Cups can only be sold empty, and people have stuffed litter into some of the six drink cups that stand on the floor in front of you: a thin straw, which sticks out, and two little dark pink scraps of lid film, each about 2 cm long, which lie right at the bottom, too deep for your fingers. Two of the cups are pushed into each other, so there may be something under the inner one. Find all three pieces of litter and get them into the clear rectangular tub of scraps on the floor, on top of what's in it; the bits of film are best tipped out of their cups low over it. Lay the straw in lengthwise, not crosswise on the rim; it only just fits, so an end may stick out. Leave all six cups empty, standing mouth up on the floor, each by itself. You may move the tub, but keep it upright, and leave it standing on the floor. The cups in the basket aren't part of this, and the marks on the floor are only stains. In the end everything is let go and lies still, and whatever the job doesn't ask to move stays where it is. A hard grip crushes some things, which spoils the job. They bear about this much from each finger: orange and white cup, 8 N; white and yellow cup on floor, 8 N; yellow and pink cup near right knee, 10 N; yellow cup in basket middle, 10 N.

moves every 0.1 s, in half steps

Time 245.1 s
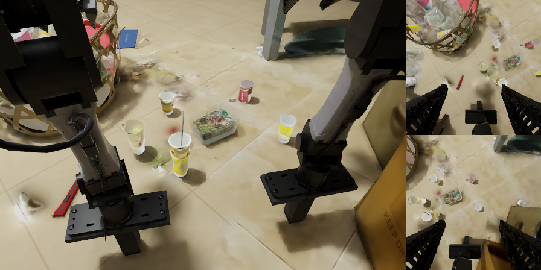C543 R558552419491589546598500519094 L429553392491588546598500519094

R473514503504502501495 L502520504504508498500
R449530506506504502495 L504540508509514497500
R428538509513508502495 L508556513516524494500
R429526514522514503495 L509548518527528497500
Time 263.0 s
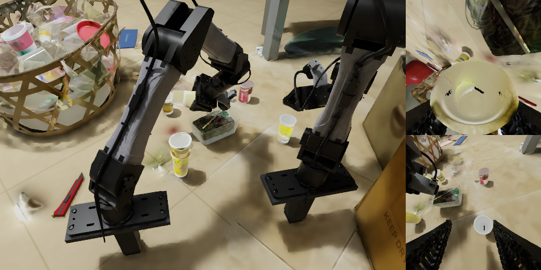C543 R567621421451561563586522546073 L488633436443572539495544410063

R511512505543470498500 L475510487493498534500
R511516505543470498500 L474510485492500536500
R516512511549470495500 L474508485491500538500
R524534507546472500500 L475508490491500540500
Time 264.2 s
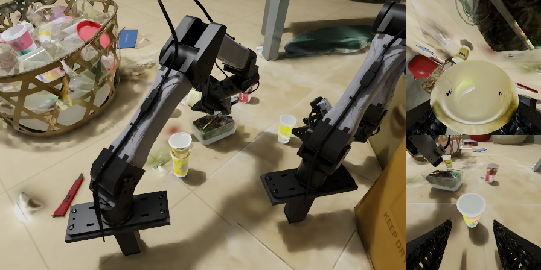C543 R577645418435544562570501572073 L490633435429560537487540409063

R493494500513496514500 L477508491493502527500
R493492500510496514500 L477508491493502527500
R494494498510498514500 L478508490493504527500
R496492499510498514500 L480508491493504524500
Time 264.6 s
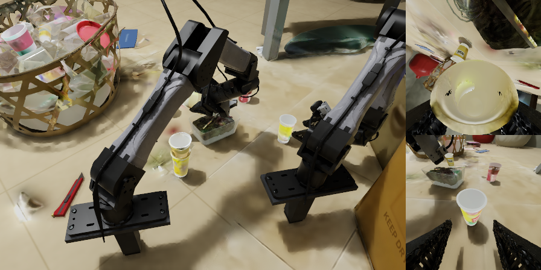C543 R577648417433543561567499574073 L488634435425556536484537409063

R493488500509500516500 L487502494495502518500
R492482502506500516500 L491496499499502512500
R489476502506502516500 L493496500500502510500
R491476503504504515500 L494498498500502507500
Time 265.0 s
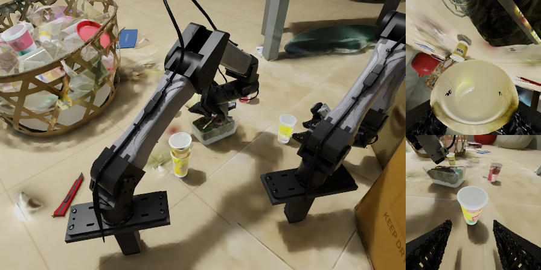C543 R577649417432542561566498575073 L487633435423553536482536409063

R491478503504504515500 L494502498
R492478502504504515500 L497504498
R492480502503504514500 L498506496
R493484500502502511500 L498506496
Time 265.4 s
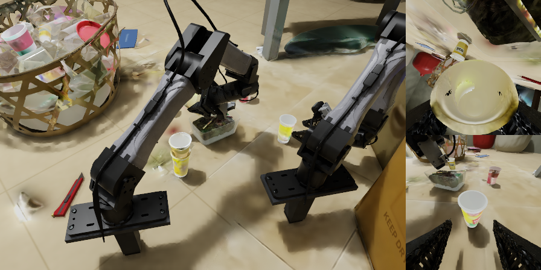C543 R577647417431538562567500574073 L487633435422551536481536409063

R496490499500502507500 L499504497
R498496499
hold
hold
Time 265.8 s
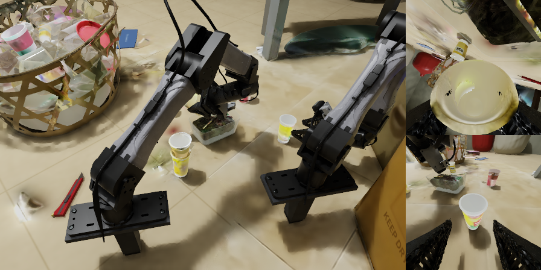C543 R576646417431536563567501574073 L487633435422551536481536409063

hold
hold
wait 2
R494508508 L500500500501498488500
R487514515 L498500499502498477500
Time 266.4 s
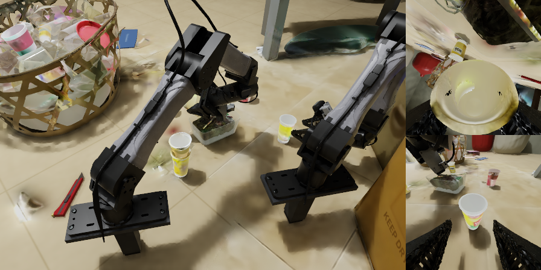C543 R576646417431536563568502573073 L486635433422551535480534408063

R478522524502498497500 L497498501506498460500
R471528531 L505478513514496444500
R469532537505500496500 L509466526521496432500
R473530542508502496500 L510466534521496427500
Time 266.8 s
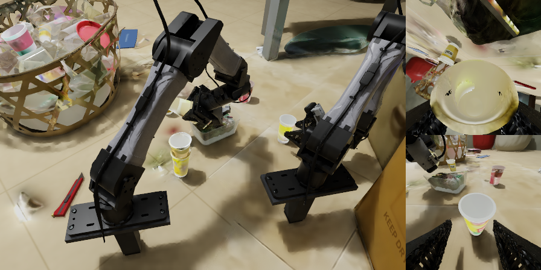C543 R571650419430537561567504574073 L482637428430563533488536407063

R482524543509502494495 L508472530521498427500
R488518545512502494495 L510476531522500426500
R496510541512502494495 L509476528522502426500
R494508533509502494495 L508472530524504424500
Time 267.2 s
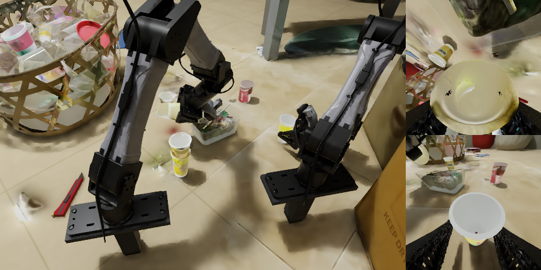C543 R568654424430537562568504574067 L475638425447579532503539408063

R498502523509502494495 L508468535526504423500
R500500517509500494495 L507466536528504425500
R501500513506500495495 L507466536530506426500
R499500512506498495495 L505466535530508426500
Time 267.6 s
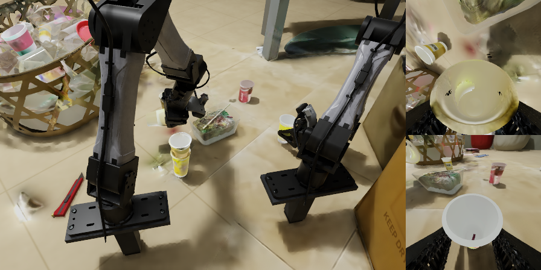C543 R568654425431536563568504573060 L468640420468590531518538409063

R499500509506498495495 L505464535531508427500
R499500509506498495495 L503460538534508426500
R499500509506498495495 L503458541536510427500
R500500507505500496495 L500454542539512427500
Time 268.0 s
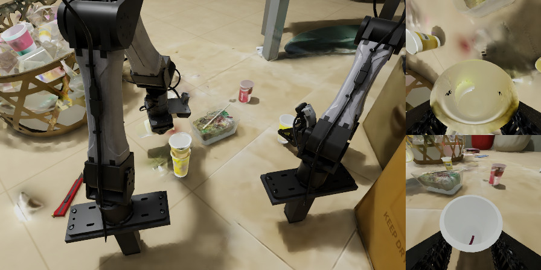C543 R568654426431536563568502573054 L461643416489594532532534411063

R501500503504500498495 L499450543540512428500
R500500500501500498495 L499446543542514429500
R498500499500500500495 L498442545544514433500
L496440544546514434500
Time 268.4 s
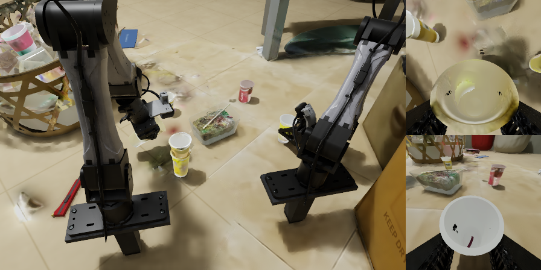C543 R568654426431536563568500573046 L454646412517592536547525415063

L494438540544514436500
L492442536544514436500
L494452530543516438500
L495462521539516437500
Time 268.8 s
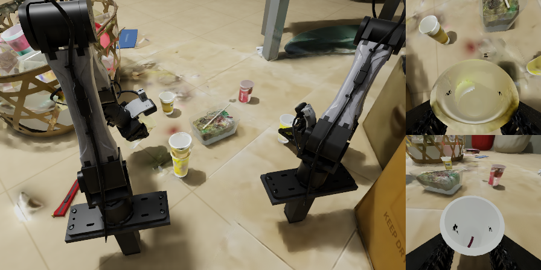C543 R568654426431536563568500573046 L448645411539581544557517419063

L499462519538516439500
L497454522542514439500
R500486500 L494450533544512440500
R502470501 L492448533544510440500
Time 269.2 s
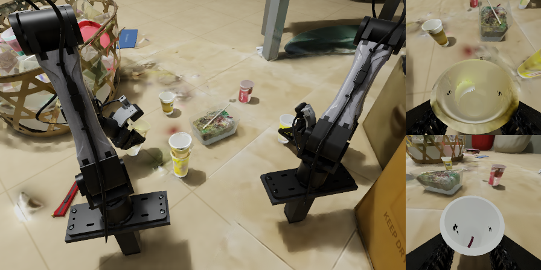C543 R567654426431536563568501573046 L445648409558566548561505421063

R503456502 L494456533543508442500
R507440507 L499462526539506444500
R507452507 L502470521535506453500
R505470503 L501472523534506465500
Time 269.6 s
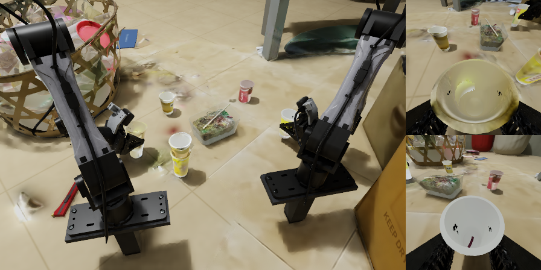C543 R568648426432536564568499573046 L445651410570549552562495421063

R502486501 L499472526534504472500
R501488498 L496468524530504482500
R502488501 L494474523528502488500
R503488502 L491482520525502493500
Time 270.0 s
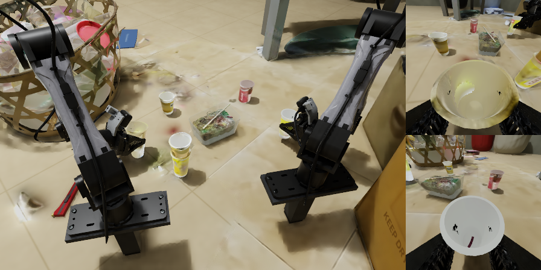C543 R567648426431536563568501573046 L446651410574541553560493421063

R505488503 L491488520523502494500
R505488503 L488490521521502498500
R503494502 L486494520522500500500
R503498502 L485498519520500502500
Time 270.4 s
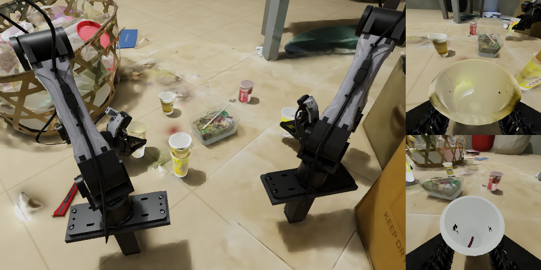C543 R567647426431536563568501573046 L447653410576538553560492420063

L485494519520500502500
L484482523522500503500
L481474528525500503500
L482474526525500503500
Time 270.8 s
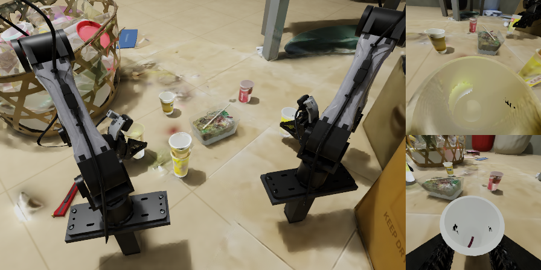C543 R567647426431536563568501574046 L447654409575539553560491421063

L482472526523500502500
L483472525523500502500
L484474523522500500500
L490474518518502498500
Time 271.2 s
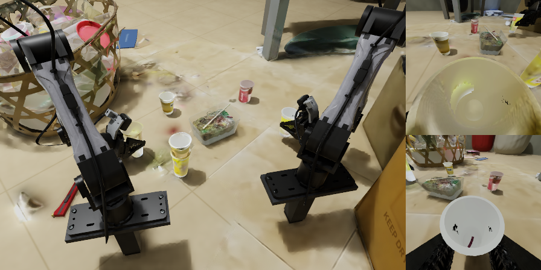C543 R567647426431536563568501574046 L445654411574538555561497421063

L496478512514502497500
L501484506509502497500
L502488501
L502492501
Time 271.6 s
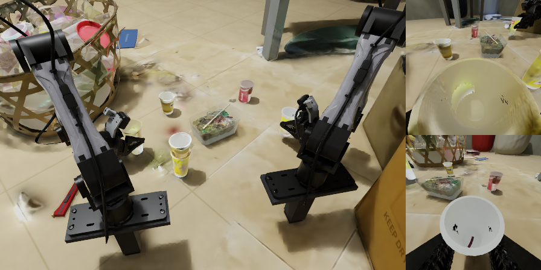C543 R568647426431536563568500574046 L445652413575534556560500420063

L500496500
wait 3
R493496503502498490500 L500500500
R491492506503496478500 L500502500
R483486510505494465500 L500504500
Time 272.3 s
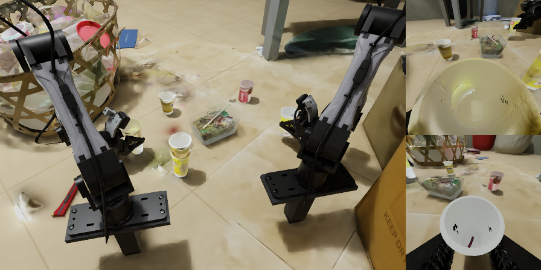C543 R566646427432538562567498575046 L445652413575534556560500420063

R480482515508492454500 L500506500
R476484520506492449500 L500508500
R478488524509494445500 L500510500
R477490526507496444500 L500510500497500501532
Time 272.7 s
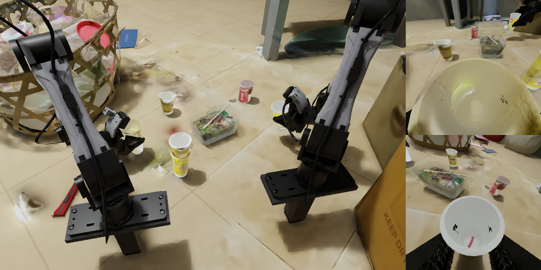C543 R560642429437550559558480579046 L445652413575534556560500420070

R478492528508498442500 L500508500497500501532
R478490531508498442500 L500508500497500501517
R479488534508500442500 L500506500
R479488534508502442500 L500482500
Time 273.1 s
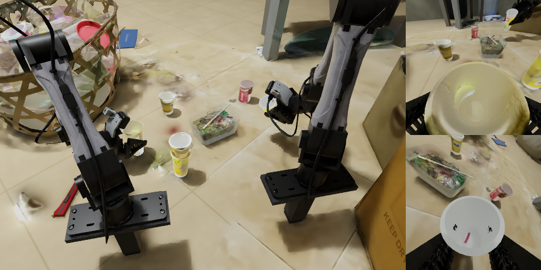C543 R552639434447563557544462582046 L445652413575534556560501420093

R478490531507504444500 L501458498
R481494528504504445500 L501430498
R485496526503506446500 L505412493
R499496526504508456500 L508434488492500497500
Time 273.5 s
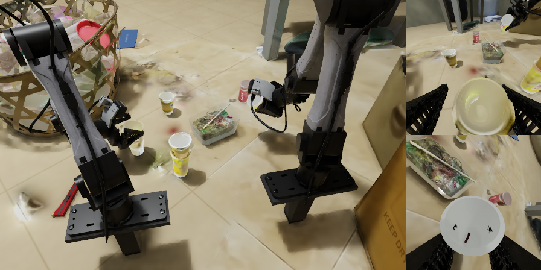C543 R544638436460572556529452583046 L443640415574533558560506420093

R499488533506508456500 L517442468489502495500
R495482538509506452500 L524446451486502493500
R499480533510506461500 L523456453487502494500
R493478534512504458500 L527464443489506495500
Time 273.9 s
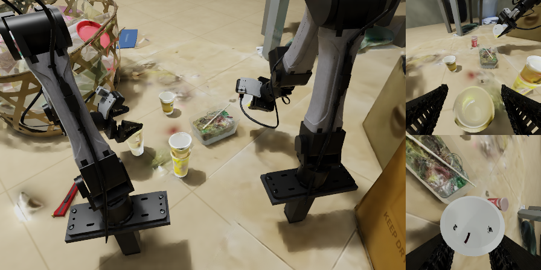C543 R540637439471577557517446582046 L445631411575534557559505419093

R495482535511504452500 L535476432489508495500
R489480541513502446500 L546484415487512494495
R484480545515500443500 L552484412489512495495
R494490537514502441500 L552488414492516497495
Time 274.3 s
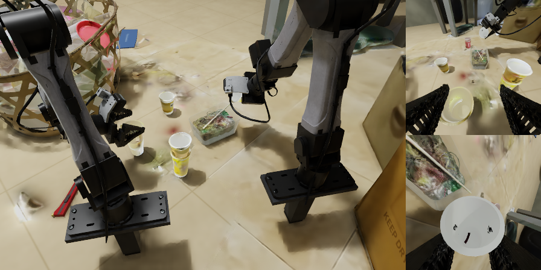C543 R533633444485579560500439579046 L450628401578534553555503417089

R503502531512502438500 L554494411491516499500
R507510525510502436500 L556506419491518499495
R511510522510502436500 L557518425490518500500
R515504520512502438500 L556528434490520500495
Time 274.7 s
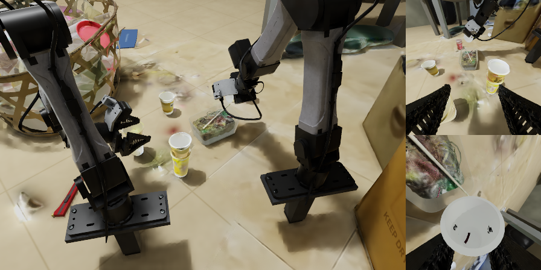C543 R529634447502578563479439576046 L456628392581533548550503413084

R516500519512502438500 L556532437489520502500
R519498515512502440500 L556542447489520502500
R519498511513502443500 L555550453487520501500
R520498509512502448500 L546556466489518502500
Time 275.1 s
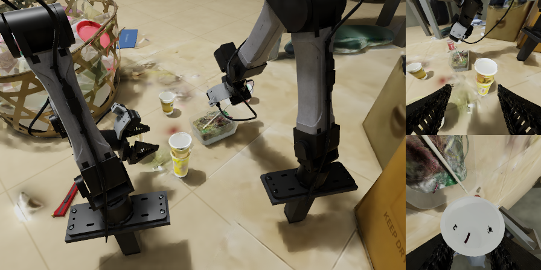C543 R528635448517573566462443573046 L463631387585533541543502410082

R519496508513502450500 L539558471491516503500
R516494509511502452500 L534554475491514503500
R513492509513502453500 L530550477491512503500
R516494509511504464500 L524540480488508504500
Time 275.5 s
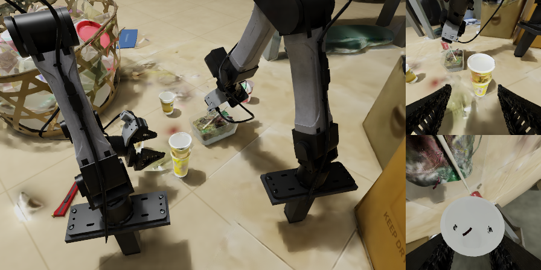C543 R527635448527568569449450570046 L467637386587533537538504407082

R517494507511504464500 L520536482488506504500
R515492506512504462500 L520536482484506501500
R513494506513504468500 L518534481484506501500
R510494507513504468500 L519534479483506500500
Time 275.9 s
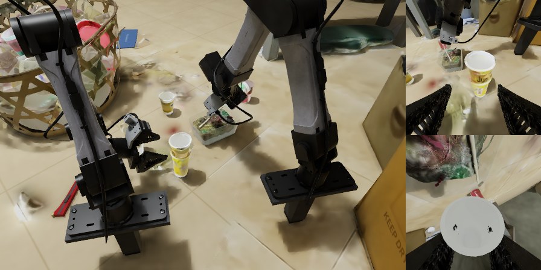C543 R527636447533563570441456568046 L468639386587533535536505407082

R510492507514504466500 L517532483484504501500
R509488508513504470500 L517530483484504501500
R506488509515504471500 L517532483484504501500
R508486510516504470500 L517532483483504500500
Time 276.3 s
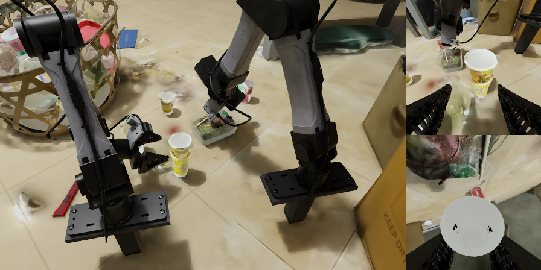C543 R526636447538559571435462566046 L469641387588534535535506406082

R509488511514506476500 L516530480483504500500
R510488510514506483500 L514524480484504499500
R509486511515508489500 L511520481486502500500
R509486511514508490500 L509520480486502500500
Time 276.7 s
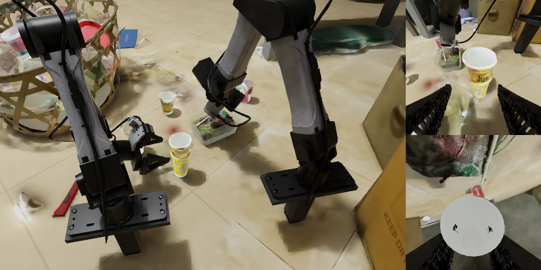C543 R527636447541556572432466565046 L470642386588534534534505406082

R509488511514508490500 L510518482486502500500
R508488510513506492500 L511518481486502500500
R507490507512506494500 L509516484486502500500
R507490505509504494500 L505512486490502500500
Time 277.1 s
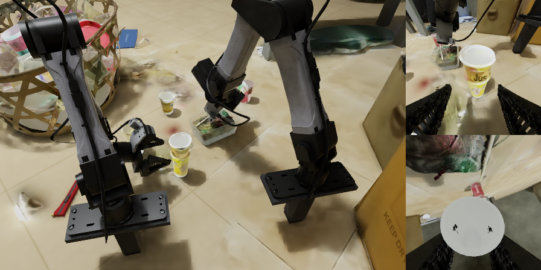C543 R527635448543553573432465565046 L471643385588534532534502406082

R505494503505504496500 L502506490492502502500
R503498502 L503502492
L502500494
L502498497
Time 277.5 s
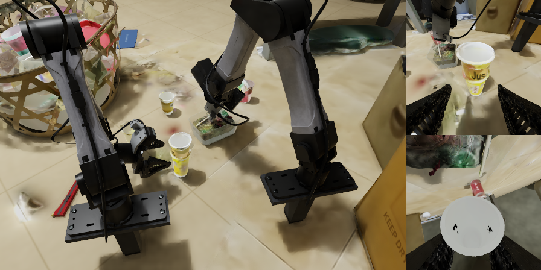C543 R527634448545550574433464565046 L471645384588536531533500406082

L502496497
L501496498
hold
hold
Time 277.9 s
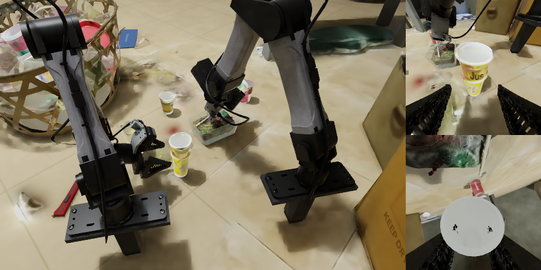C543 R527634448545550574433464565046 L471644384588536530533498406082

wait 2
R501502498 L498498503
L498498503
R502502497498502510500 L498498503
R503504495497504522500 L499498504
R506502495494506537500 L499498504
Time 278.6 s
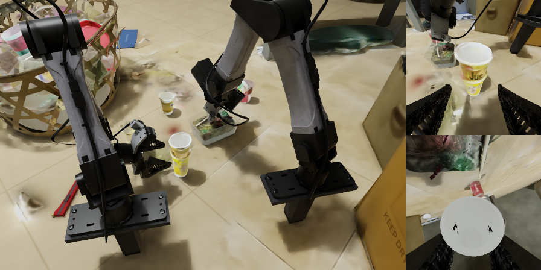C543 R527635448543552573434463565046 L471644383588536530533497406082

R508498491493508549500 L499498504
R518490488494512554500 L498498503
R520486485495512560500 L498500503
R521490480494512561500 L498498503
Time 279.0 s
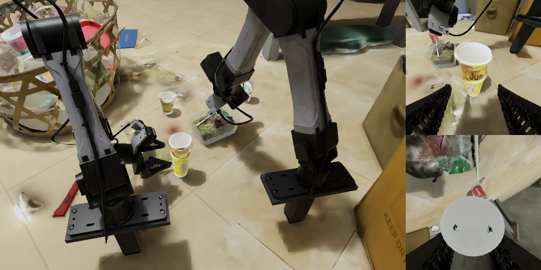C543 R530635447534563569448451570046 L471644383588536530533497406082

R523492477494512561500 L498500503
R523492477494510561500 L498500503
R522490479494510564500 L498500503
R522488479496508565500 L498500503
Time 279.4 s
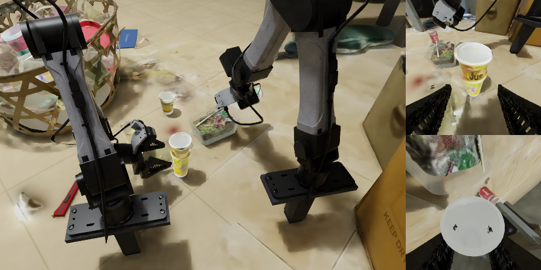C543 R536636444524573564465445576046 L471644383588536530533497406082

R520486482499508568500 L498500503
R517486483502508567500 L498500503
R515486486504508568500 L498500503
R514486487507506568500 L498500503
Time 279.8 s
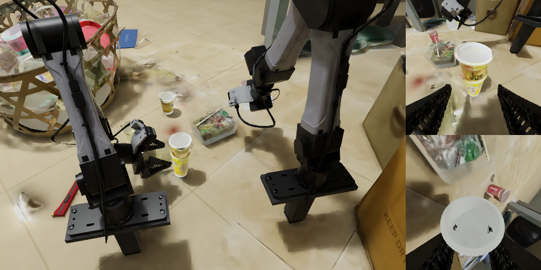C543 R545638439507581558489443582046 L471644384588536530533497406082

R514486487507506568500
R514484487508504569500
R511480491509504567500
R511478491512502567500
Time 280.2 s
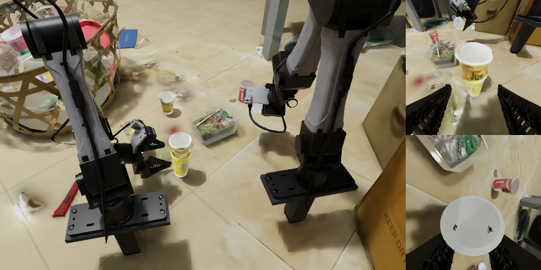C543 R553641434490583555513446583046 L471644384588536530533497406082

R508476491512502567500
R511480488510502566500
R509484484508500566500
R508492479506500565500
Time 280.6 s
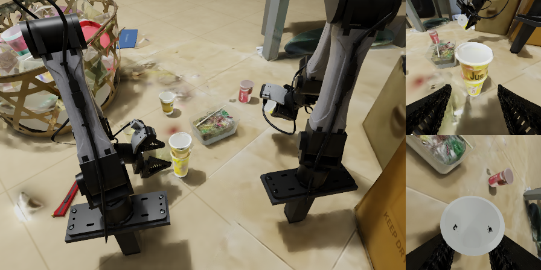C543 R560641433473577558534451581046 L471644384588536530533498406082

R504494473505500567500
R503492475505500567500
R502490477506500565500
R500486483506500565500
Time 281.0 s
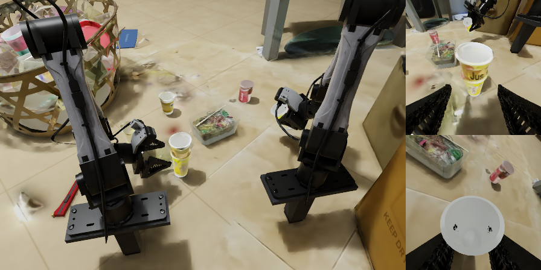C543 R565644428457569558551466579046 L471644384588536530533498406082

R501480491509500565500
R497478493509502565500
R493482485505502567500
R485484483502502567500
